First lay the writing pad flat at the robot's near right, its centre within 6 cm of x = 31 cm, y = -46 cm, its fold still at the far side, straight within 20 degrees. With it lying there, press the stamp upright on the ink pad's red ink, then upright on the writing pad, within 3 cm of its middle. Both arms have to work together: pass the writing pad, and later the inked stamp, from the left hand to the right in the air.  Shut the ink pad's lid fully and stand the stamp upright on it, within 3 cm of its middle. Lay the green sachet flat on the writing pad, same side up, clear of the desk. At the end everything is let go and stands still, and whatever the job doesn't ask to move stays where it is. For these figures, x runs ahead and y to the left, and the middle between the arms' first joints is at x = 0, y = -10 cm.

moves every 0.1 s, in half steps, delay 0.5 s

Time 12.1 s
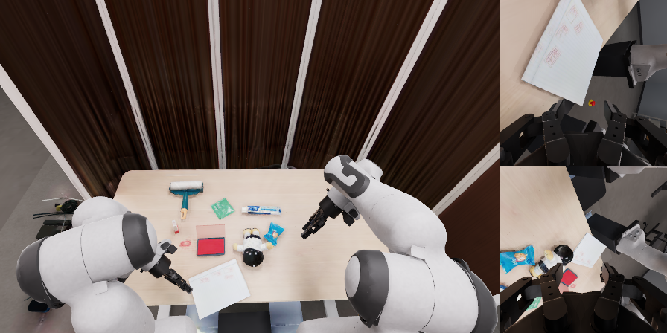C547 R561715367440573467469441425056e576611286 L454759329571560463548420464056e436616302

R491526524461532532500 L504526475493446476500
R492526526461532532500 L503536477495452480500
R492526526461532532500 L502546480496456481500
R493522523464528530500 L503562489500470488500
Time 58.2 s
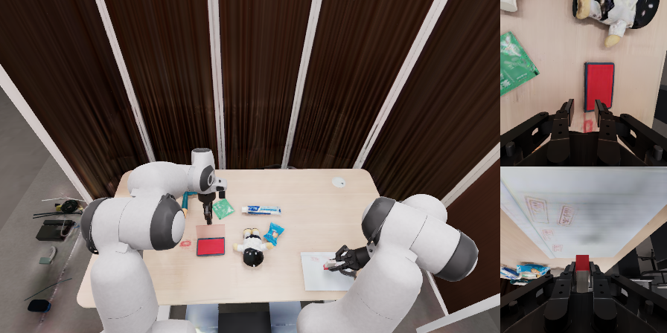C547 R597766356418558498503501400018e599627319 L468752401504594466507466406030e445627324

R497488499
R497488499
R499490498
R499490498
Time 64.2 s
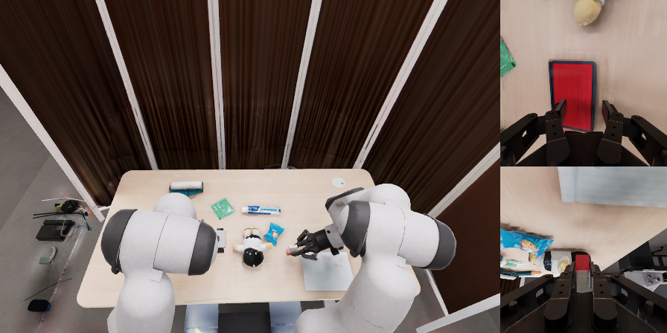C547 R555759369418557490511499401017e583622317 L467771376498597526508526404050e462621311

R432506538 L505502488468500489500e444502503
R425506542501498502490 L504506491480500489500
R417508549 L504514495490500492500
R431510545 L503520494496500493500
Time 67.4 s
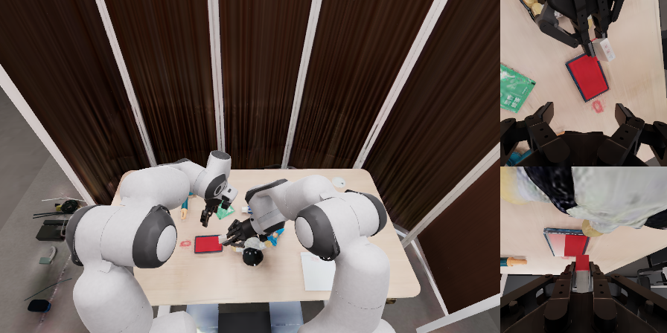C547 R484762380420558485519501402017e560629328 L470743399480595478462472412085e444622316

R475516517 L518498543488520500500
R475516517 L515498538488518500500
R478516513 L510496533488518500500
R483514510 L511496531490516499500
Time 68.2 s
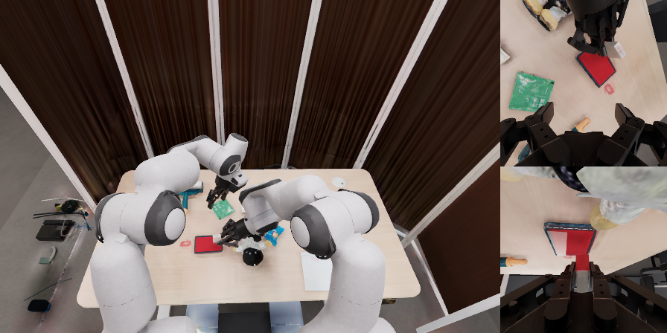C547 R479763381420558486517500401017e558631331 L475738412470591473447460425085e445632331

R504492500 L509498520493512500500
R503492498 L509502516495510499500
R503492498 L508504509496508498500
R505492497 L506504506495508496500
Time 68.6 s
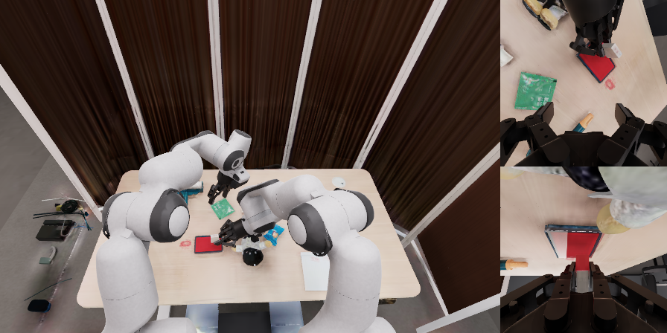C547 R477765382419557486516499401017e558633333 L476736416468590471444457429085e447635334

R505492497 L502502503495508496500
R505494497 L502502503496508498500
R505494497 L502502503498506497500
R504496495 L504502502
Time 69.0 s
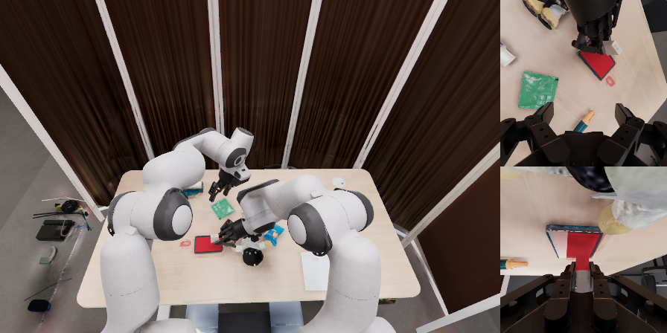C547 R477765383419557487516500401017e558633333 L477736418466589471443455431085e448638336

R506498494
R505500492
R505502492
R504500495
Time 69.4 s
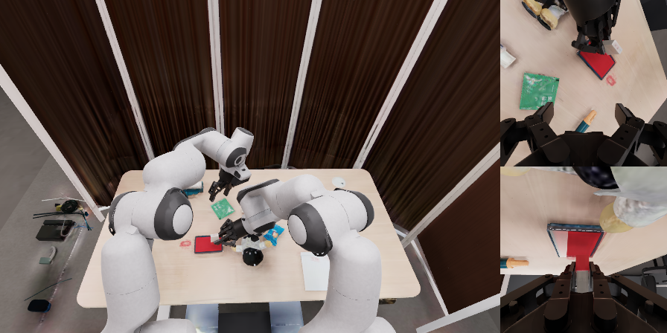C547 R477764383419557487516501401017e558633333 L477736419466589470441455433085e448638337

hold
hold
hold
hold
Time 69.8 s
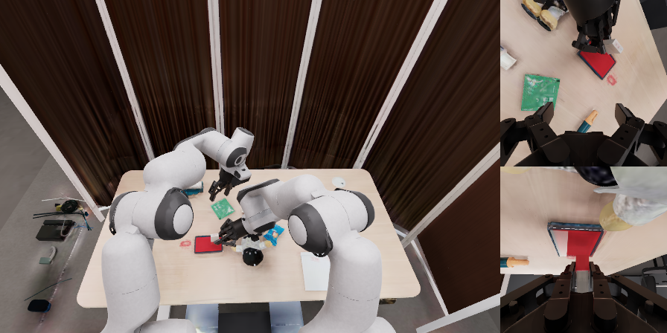C547 R477764383419557487517501401017e558633332 L477736419466589470440455434085e448639337

hold
hold
L493508492501500495465
L486516488501500490465
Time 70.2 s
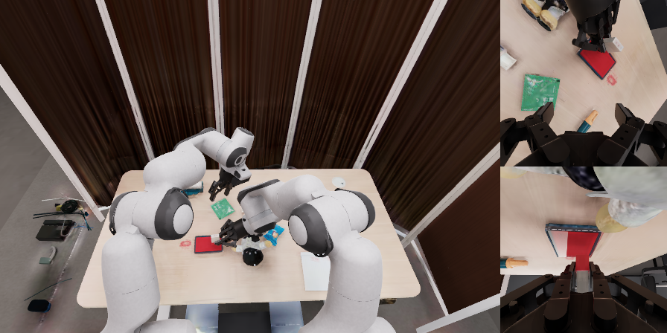C547 R478764382419558487516501401017e558632332 L477736419466589470440455434085e448639337

L468530473503502482466
L453542456504502475480
L439548436504504467495
L432546424505504465500
L437538421506502466500
L440536417506502466500
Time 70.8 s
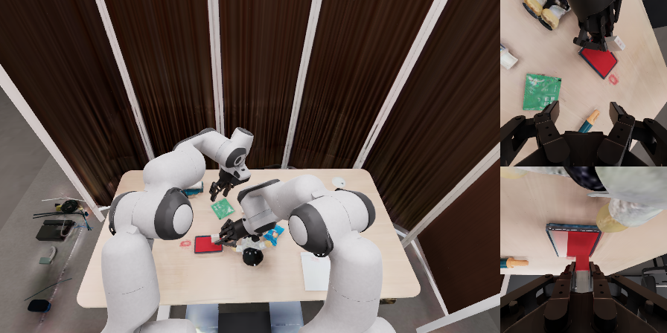C547 R478764382419558487516501401017e558632332 L477737420467590472438457434063e447638337

L444538417506504466500
L449540417506504466500
L450546418508504465500
L448550419507504464500
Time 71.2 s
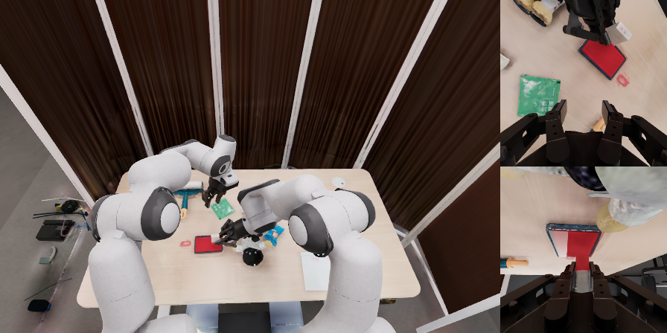C547 R478764382419558487516501401017e558632332 L467747416483595475430470435050e439634332

L457542428507502468500
L469548435504500475500
L480552442503500482500
L499562452502498487500
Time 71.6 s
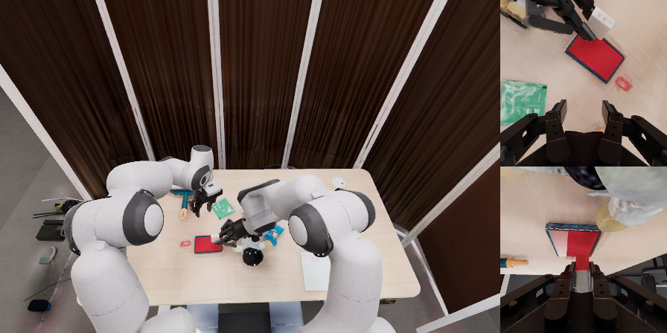C547 R478764382419557487517501401017e558632332 L458754408499598478424485437050e431629325

L514572461501498490500
L519572470500498493500
L516568476
L511556480
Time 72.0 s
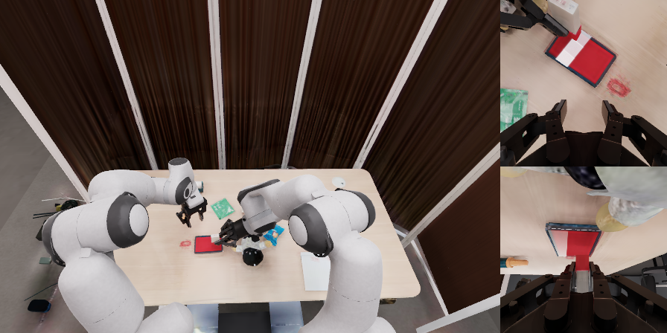C547 R478764382419557487517501401017e558632332 L449762401511598481421497439050e425629322

L510546482
L511530480
L514520476
L514510473
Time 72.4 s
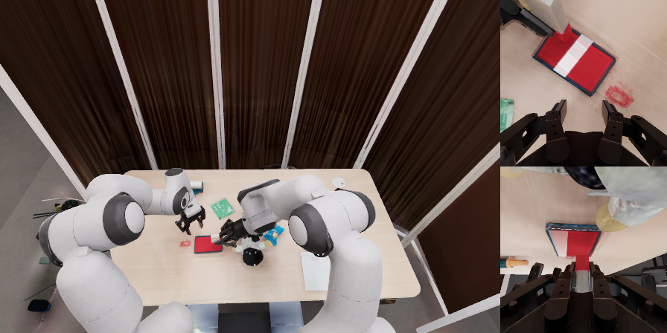C547 R478764382419557487516500401017e558632332 L451771397515597481421500439050e422631324

L514506469
L515504466500496504500
L516502465500494504500
L519500461500494504500
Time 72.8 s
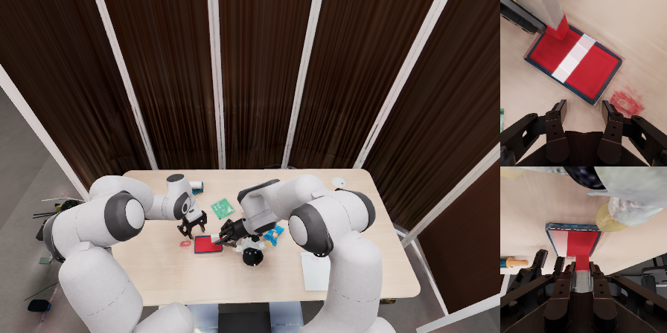C547 R478764382419557487516500401017e558632332 L453776396516597481420501440050e421634327

L523500456500494504500e523478484
L521500457500494504500e521480485
L518500459498494504500
L504494475498492504500
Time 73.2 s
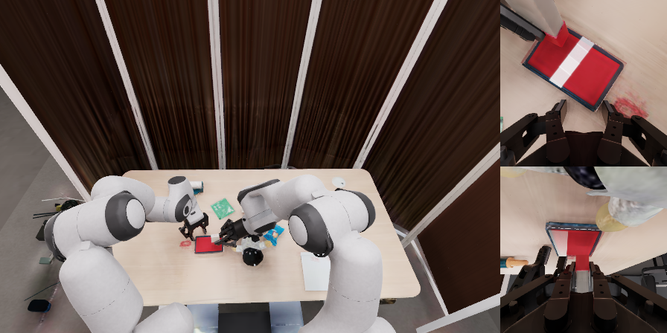C547 R478764382419557487516500401017e558632332 L454777395516597481420502440050e421634327

L489486490498492504500
R497502502500490500490 L481460499498492504500
R494502501500482500490 L476434507498492504500
R491502505500476500490 L478410513497492502500
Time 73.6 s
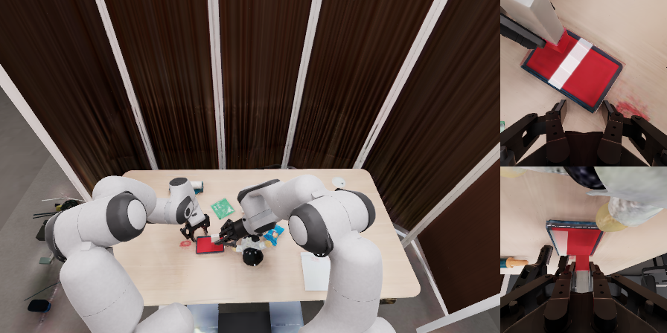C547 R478764382419557487516500401017e558632332 L456777393516597482419502441050e422633326

R489504509499474498490 L481394516498494501500
R490510511499478498490 L487404510
R488516512499476498490 L495414512494500513535
R487520510501472497490 L502424515489502525535
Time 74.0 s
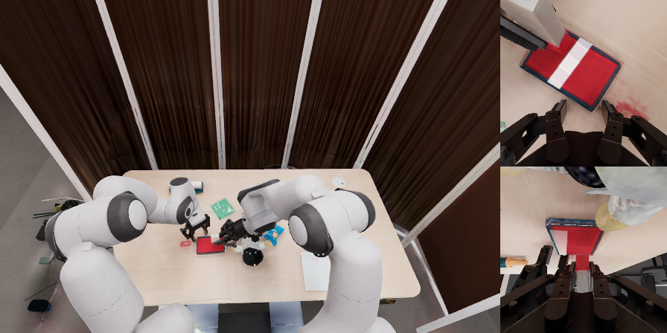C547 R477764381419557485519500402017e558632332 L455775394515597482420501441050e423631325

R484520509501472497490 L512434525487504533535
R484520512501474497490 L515444533490502538523
R484520512501478497490 L512456532491502536511
R487520510501482497490 L505474520495498526500
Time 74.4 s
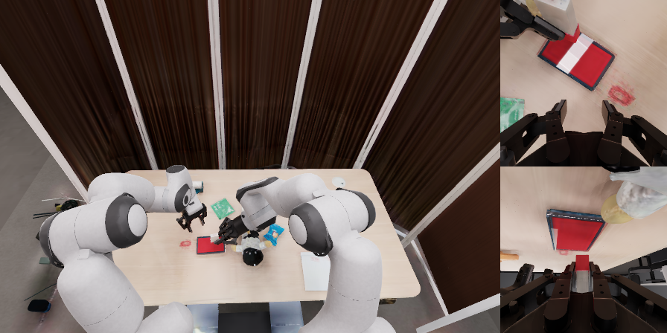C547 R477762382421556476529500404017e558633333 L451762400512598482420499440050e426627321

R491520508501488497490 L497486515494498522500
R492518507501492497490 L492494514495496519500
R497516506501494497490 L493496511494496517500
R497516506501494497490 L496496514494496517500
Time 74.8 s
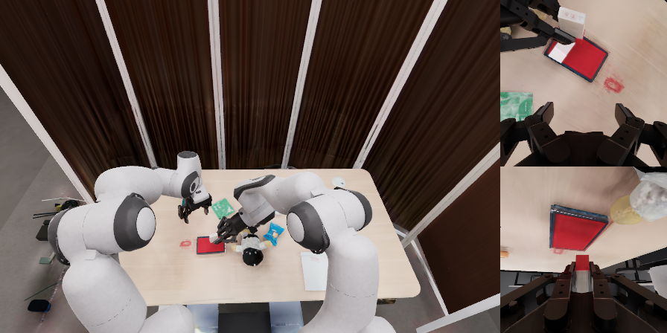C547 R476762382424556468539500408017e557635335 L454753404499597478418486444085e431626321

R497512506 L500496512496496516500
R494510506 L501496513496496516500
R495506503 L502496511496496516500
L499496510496496514500
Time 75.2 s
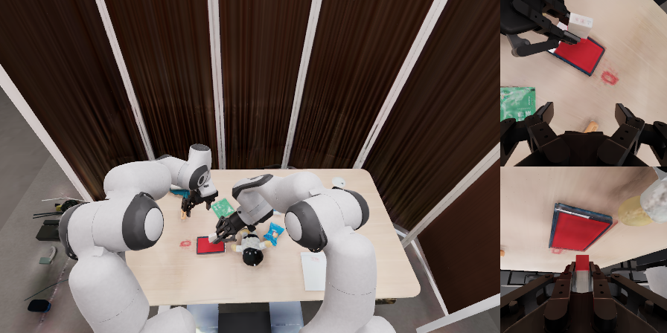C547 R475763382425556465542501409017e557637337 L455748407489597476419477446085e434627323

L499500505497496511500
R503496498 L497502502498494508500
R503496498 L495504499498494508500
R503496498 L494506497500494507500
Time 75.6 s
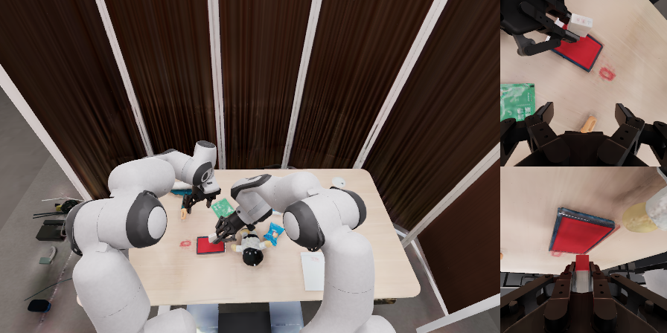C547 R474765383427557464545500411017e556638338 L455746410482595475420471447085e436628325

R503496498 L494506497500494507500
R502496499 L495506496500494507500
R502496499 L497504495499496505500
R502496499 L501502497
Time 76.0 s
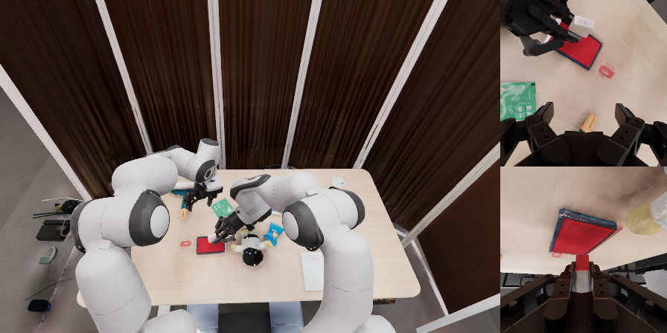C547 R474765383427557463545500411017e556639338 L456746411480594474420469448085e436629327

R502496499
R502496499
R502496499
R502496499
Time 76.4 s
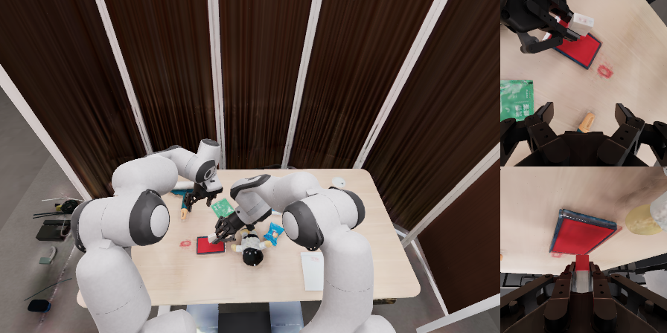C547 R474765383427557463545500411017e556639338 L455746411479594473422467447085e436630327

R502496499
R503496498
R502498496
R502498496
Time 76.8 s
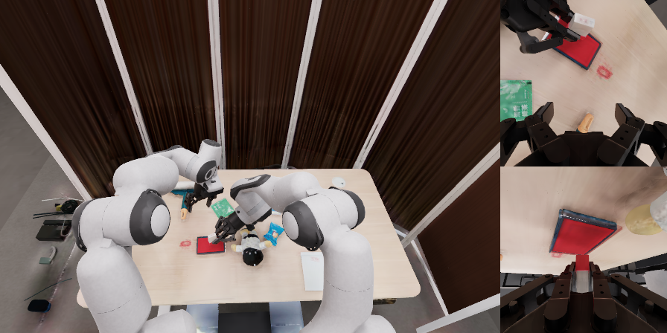C547 R474765383427557463545500411017e556639338 L455746411478594473423466446085e436630327

R502500496
R502500496
R502500496
R502500496
R502500496
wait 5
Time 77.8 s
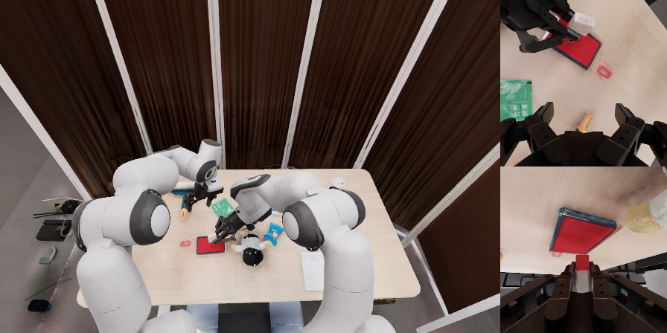C547 R474764383427557464545500411017e556639338 L455746411478594473423466446085e436630327

hold
R489508504
R478516506
R476528507
R476540510
R478546513
R479550515
R481548518
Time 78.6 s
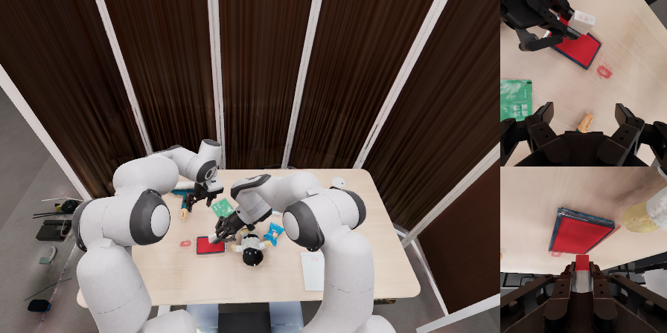C547 R475764383427557463545500411017e556638338 L455746411478594473423466446085e436630327

R479546519
R480544521
R480542521
R480536521
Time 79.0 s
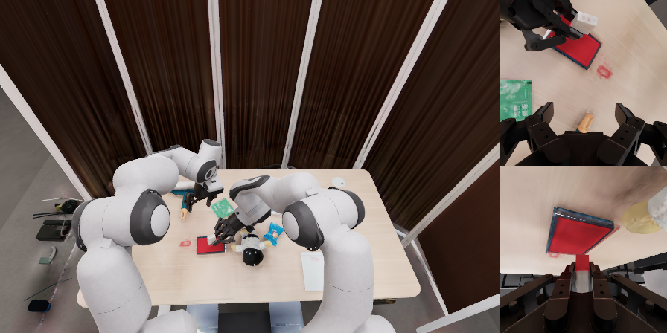C547 R474766382427557463545499411017e555640339 L455746411478594473423466446085e436630327

R480530521
R480526521505500501539
R480522521505500501539
R481520516504500502539
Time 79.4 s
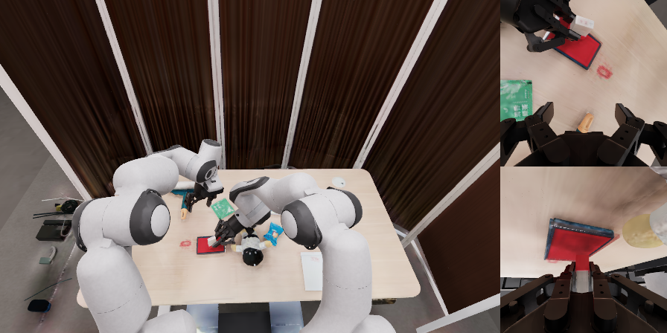C547 R474769381427557462544498410017e555642340 L455746411478594473423466446085e436630327

R485514511501500502530
R492508507501500502517
R500500504500500500505
R524484514
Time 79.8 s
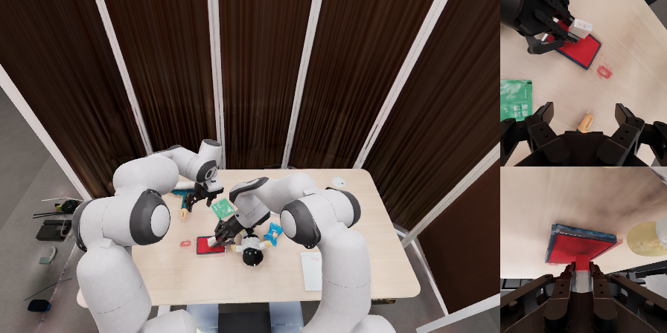C547 R473771383427557463545499411026e555643341 L455746411478594473423466446085e436630327

R545470522
R567454530
R584436532
R582414526
